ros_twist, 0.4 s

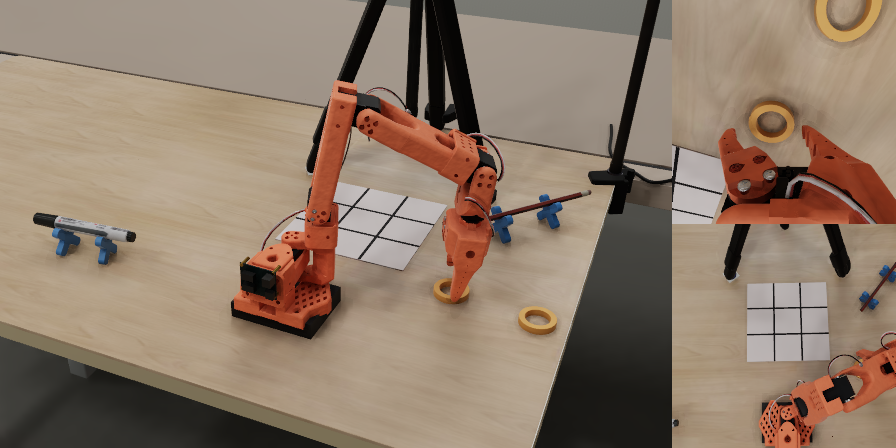R 80 -166 23, -4 11 -99, -92 -39 -1, 54. Camera -677 -368 565, 78 36 -51, 42 -91 0

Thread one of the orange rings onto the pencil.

twist: {linear: {x: 0.009, y: 0.000, z: -0.018}, angular: {x: 0.01, y: 0.00, z: 0.00}}
gripper: {position: 0.046}
